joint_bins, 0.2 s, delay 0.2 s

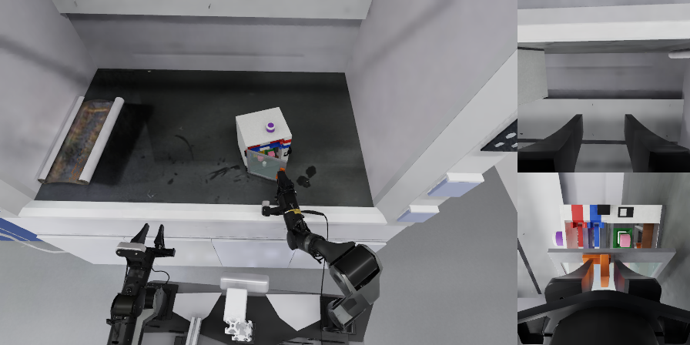R joints 39 99 -35 26 -60 -103, 395 -93 105, 96 27 -1, -1 -1 -100, 23. L joints 1 4 -3 -3 13 3, 187 294 102, 99 -1 -14, 1 100 1, 41. Camera -86 -37 940, 51 2 -86, 6 -100 1

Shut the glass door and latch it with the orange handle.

115 137 116 108 132 138 66 128 128 128 128 128 128 122
